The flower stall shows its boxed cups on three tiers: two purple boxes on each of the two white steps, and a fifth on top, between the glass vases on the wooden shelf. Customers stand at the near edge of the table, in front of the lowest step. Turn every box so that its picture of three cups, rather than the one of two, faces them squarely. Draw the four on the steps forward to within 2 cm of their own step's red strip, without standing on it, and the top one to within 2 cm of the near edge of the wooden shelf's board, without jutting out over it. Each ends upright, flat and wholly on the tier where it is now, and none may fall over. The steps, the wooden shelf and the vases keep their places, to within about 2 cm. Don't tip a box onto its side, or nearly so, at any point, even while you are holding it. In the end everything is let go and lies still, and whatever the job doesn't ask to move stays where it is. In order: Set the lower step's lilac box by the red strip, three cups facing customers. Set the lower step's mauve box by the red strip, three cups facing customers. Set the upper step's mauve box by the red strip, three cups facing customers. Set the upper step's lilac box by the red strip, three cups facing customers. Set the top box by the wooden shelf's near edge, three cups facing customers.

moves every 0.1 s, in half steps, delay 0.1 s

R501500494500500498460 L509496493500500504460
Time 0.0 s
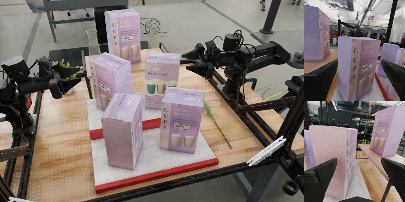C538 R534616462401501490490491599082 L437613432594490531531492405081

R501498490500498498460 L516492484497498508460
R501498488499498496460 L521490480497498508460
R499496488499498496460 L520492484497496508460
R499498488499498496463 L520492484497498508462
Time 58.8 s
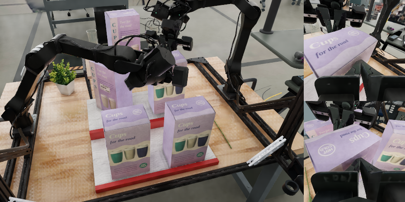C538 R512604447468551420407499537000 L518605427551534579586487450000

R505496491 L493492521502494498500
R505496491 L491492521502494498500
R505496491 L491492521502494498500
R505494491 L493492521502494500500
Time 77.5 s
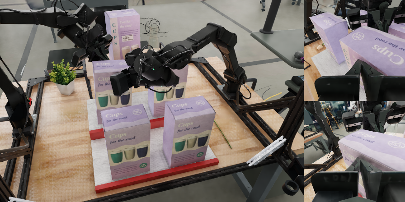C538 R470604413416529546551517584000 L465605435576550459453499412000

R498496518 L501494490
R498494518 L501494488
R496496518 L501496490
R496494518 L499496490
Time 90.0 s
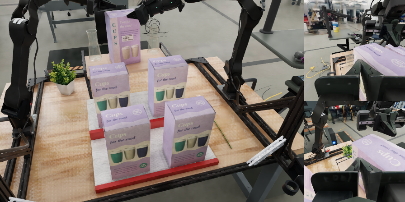C538 R478577481409538519520501598000 L462576510597521492492500400000

R501498510 L505508505
R500498504 L504506502
hold
hold
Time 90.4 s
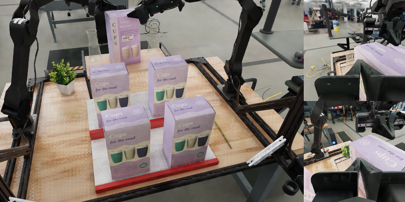C538 R478576482409538519520501598000 L463577511597522493493500400000

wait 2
R498512500500498498500 L500510498
R496524501 L500520496
R497530506 L499528494500502500500
R495528507 L501528492
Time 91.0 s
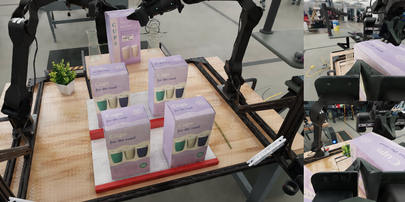C538 R477580482410539518520501598000 L463580510597522493493499400000

R495524509 L505524489
R492520515 L508520487
R497512512 L505510491
R497504512 L505504489
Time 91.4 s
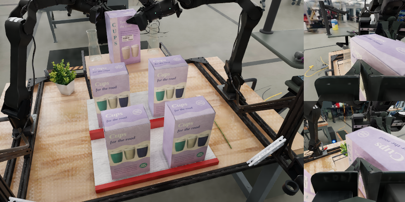C538 R476584485410539518520501598000 L464584508597522492492500400000

R496504516502502500500 L506500485500502498500
R497502512 L506500487
R499500512502504500500 L505498489500504498500
R500500518502508500500 L506496487
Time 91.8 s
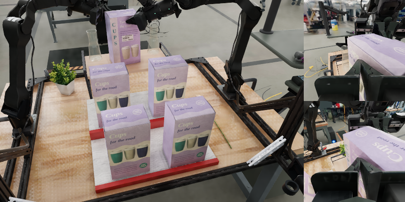C538 R476584486409538518519500598000 L465584506597521492492500400000

R500500520502508500500 L508494483498506498500
R500500516 L508496485
R500500516500506500500 L506494485500506498500
R502500520502508500500 L508494481500508498500
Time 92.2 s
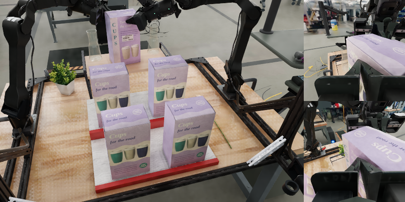C538 R476584486410538519520500598000 L465584506597521492492500400000

R502498520502508500500 L508492483500506498500
R502490516502506500500 L508480485500506498500
R502476516502506502500 L508472483500506496500
R502480514 L508474483502506496500
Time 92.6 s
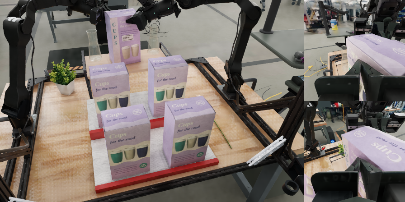C538 R476583487410539519521500598000 L465583506597521492492500400000

R502482514 L506476483502506496500
R500482514 L506474483500506498500
R500484516 L508478483500506498500
R500490516 L508486483500506498500
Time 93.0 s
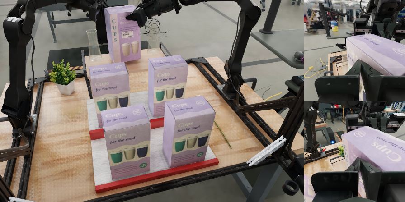C538 R476580486410538519521500598000 L465580506597521492492500400000

R502498516 L508492483500506498500
R500498514 L508492483500506498500
R500498514 L508492483500506498500
R500498516 L508492483500506498500
R502496516 L508492485500506498500
R502498516 L508492485500506498500
R500500514 L508492483500506498500
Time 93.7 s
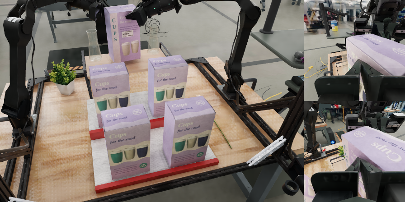C538 R476580487410538519521500598000 L465580506597521492492499400000

R500498514 L508492483500506498500
R502498516 L508492483502506496500
R500498516 L510492483502506496500
R500498516 L508492483500506498500
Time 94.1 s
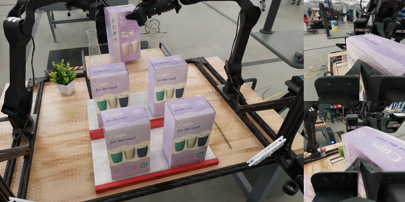C538 R476580487410538520521500598000 L465580506598521492492501400000

R502496514 L508490483500506498500
R502496514 L508490483500506498500
R500498516 L508492483500506498500
R500498516 L508492483500506498500
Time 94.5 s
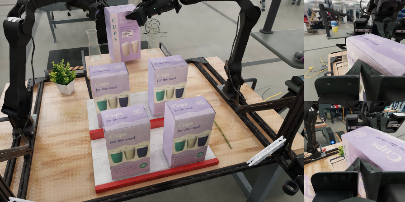C538 R476580486410538519521500598000 L465580506597521492492500400000

R508498513500496498500 L501494474500498502500
R516498514500486498500 L496494467501488506500
R520498517502482498500 L495492461501484508500
R518498514502482498500 L495492459499482508500
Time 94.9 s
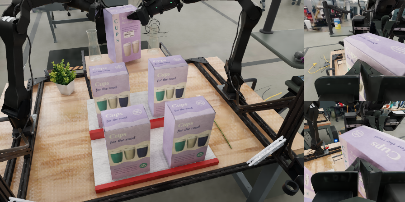C538 R478580487409540510511500599000 L463580503597526501501500400000

R514498514500482498500 L495494459499482508500
R512496516500480498500 L499494462499482506500
R508496515502480498500 L501494462499482506500
R506496513502478500500 L503494462499480506500
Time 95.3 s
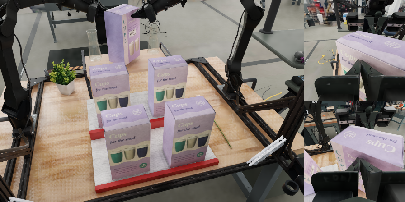C538 R482579489409541497497500600000 L461579498593532516517500401000

R502496512502478502500 L505496462497480506500
R501496510500476502500 L507496461500478504500
R497496508500474504500 L509498463500478502500
R495496507500472504500 L512498467498476502500
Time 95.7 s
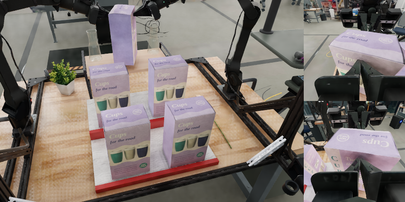C538 R483579493410540483482501598000 L461579491588536531534501406000

R494496503499472506500 L514498469498476502500
R492496501499472506500 L516496472500474500500
R488498499497472508500 L517498474500474500500
R486494496499470508500 L517496476498476498500
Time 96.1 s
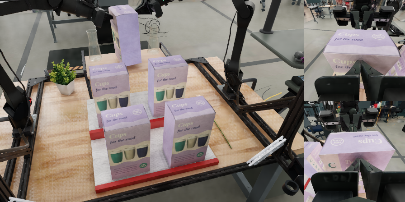C538 R481578496413537468466501594000 L463580485580539547550501414000

R491496495499480506500 L514496484500486498500
R489496489497482506500 L514496488500486498500
R488498486497480506500 L515494490500484498500
R488496486497478506500 L513492492502482498500
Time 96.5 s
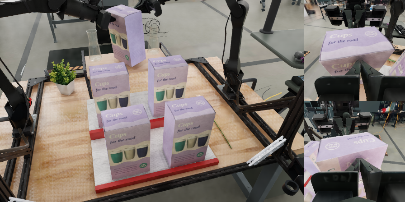C538 R479578497415533458456501590000 L466580480574539554559500419000

R488498484497478506500 L513494496502484496500
R488498482495480505500 L512494498502484496500
R490496481495482505500 L510496499502484498500
R491498479495482505500 L508496501500486498500
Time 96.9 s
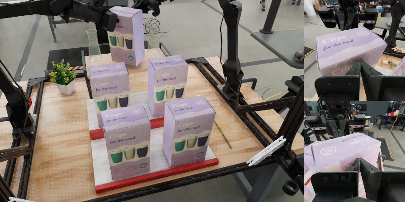C538 R477578498419529450448501585000 L469580478570539560565500424000

R493496479497482506500 L505494505502486498500
R493496477497484506500 L505494505502486496500
R493494477497484506500 L505494507502486496500
R495494477497484506500 L503496508502486498500
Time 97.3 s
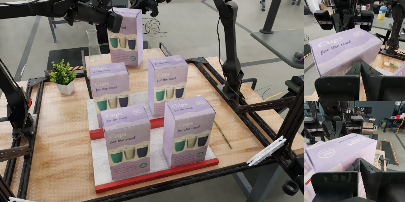C538 R475578497422526444442500581000 L472580476567538564569500428000

R495494475495484505500 L503496508502486498500
R497494475496486503500 L501494510502488498500
R497494477498488504500 L499494510500488498500
R495494475498486504500 L501494510502486498500
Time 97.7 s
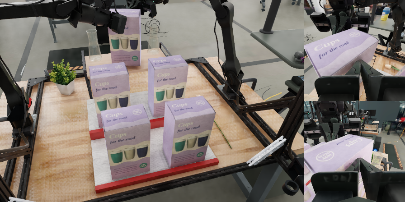C538 R473579497424524439438500578000 L474580475564537568573501431000

R495494473495484505500 L501494510502484498500
R495492473495484505500 L501494512502486498500
R495494473495484505500 L500494514502486498500
R497492475498486504500 L499494512502486498500
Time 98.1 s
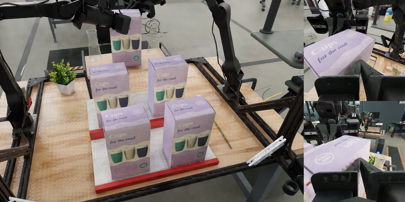C538 R471579495428520434433500574000 L476580475560537571576501435000

R501492478498490504500 L494494513502488498500
R505492478498492502500 L490494515502492498500
R504494480498494502500 L488494515502494498500
R504490480500494502500 L488494515502494498500
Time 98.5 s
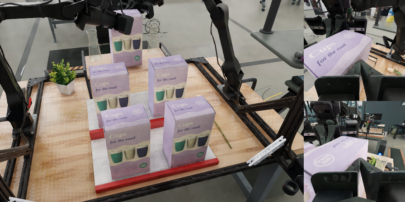C538 R471579495429520433431500573000 L477581474559536572577500437000

R504494480500494502500 L486492514502494498500
R504490480500494502500 L488494515502492498500
R504492482498494502500 L488494515502492500500
R504492482498494502500 L488494515502494500500
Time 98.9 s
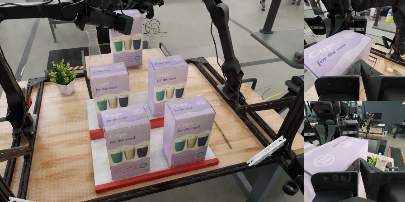C538 R471579495429520433432500573000 L477581474559536572578500437000

R506492483498494502500 L488492515502494498500
R506490481500492502500 L488492515502494498500
R505494478500492502500 L488494515502492498500
R504492480500494502500 L488492515502492500500
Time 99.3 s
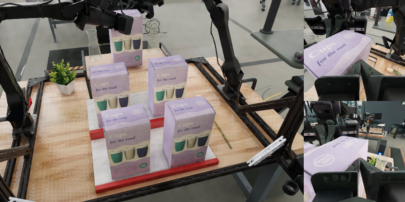C538 R471579495429520433431500573000 L477581474559536572577500437000

R504494480498494502500 L488494515502494500500
R504492480498494502500 L488492515502494498500
R504492480498494502500 L486494516502492498500
R504492480498494502500 L488494515502492498500
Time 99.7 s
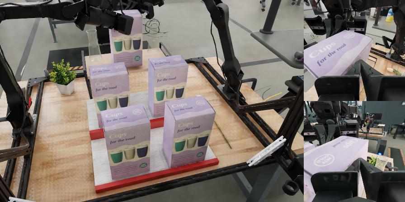C538 R471580495428520433431499573000 L477581474559536572577500437000

R504492480498494502500 L488492515502494498500
R504492480498492500500 L488492515502494498500
R504490480500492500500 L488494515502494500500
R504490480500494502500 L488494515502492500500
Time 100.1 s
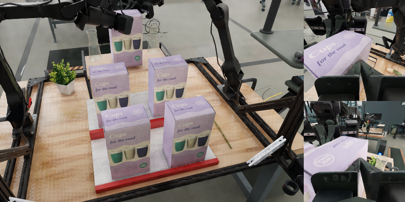C538 R471579495429520433431501573000 L477580474559536572577500437000

R506492481500494502500 L488494515502492498500
R504492480498494502500 L488494515502494498500
R504490480498494502500 L488494515502494500500
R504492480498494502500 L486492514502492500500
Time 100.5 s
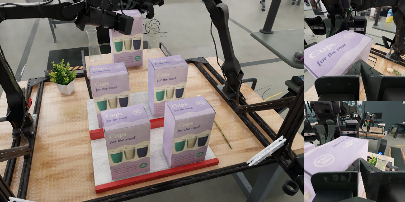C538 R471580495429520433431500573000 L477581474559536572578500437000

R504492480500494502500 L488492515502492498500
R504494480498494502500 L488492515502494498500
R504492480498492502500 L488494515502494498500
R504494482500494502500 L488492515502494498500
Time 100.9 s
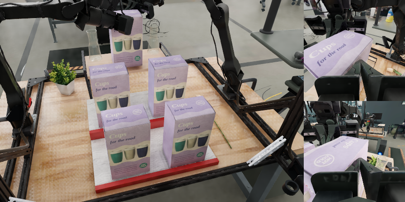C538 R470579495428519433432500573000 L477581474559536572578500437000

R504488480500494502500 L488492515502494498500
R506492481498494502500 L488494515502494500500
R504498480498494502500 L488498515502492500500
R502506480498494502500 L490504515502492498500
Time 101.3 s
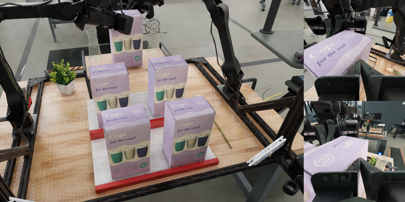C538 R471580495428520433432499573000 L477581474559536572577500437000

R502510482500492502500 L490506515502494498500
R502510480498492500500 L490508517502494500500
R502504480498494500500 L488506515502494500500
R500504482 L486504514500492500500
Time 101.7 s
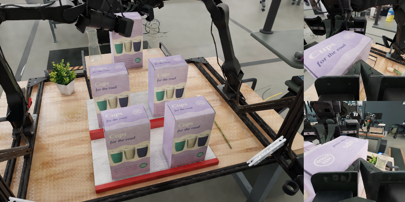C538 R471582495429520433431499573000 L477583474559536572577500437000

R499504488498496500500 L491502509500496500500
R501502492500498498500 L495500505
R499504494500500498500 L495502505500498500500
R499502496 L498502502
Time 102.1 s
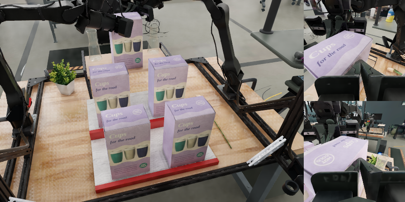C538 R471582495428520433432499573000 L477583474559536572578500437000

R499504496 L496500503
R499502496500498498500 L498500502500500500500
R498502500 L500500500
R498502502500500500500 L500502498
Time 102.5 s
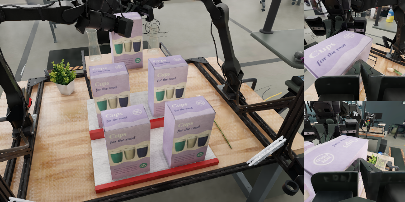C538 R470583495429521433431500573000 L477583474559536572578500437000

R498504504 L500500496500500500500
R497504506500502500500 L502500496
R497502506 L503500494500502500500
R497502508 L503498492
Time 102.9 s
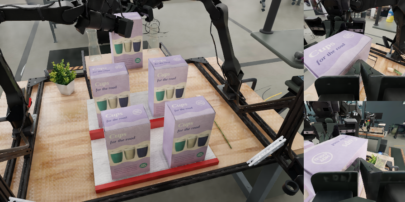C538 R470583496429520433431499573000 L477583474559536573578500437000

R497500508 L503500490
R499500510 L503498490
R497498508 L501500492
R497498506 L501498494
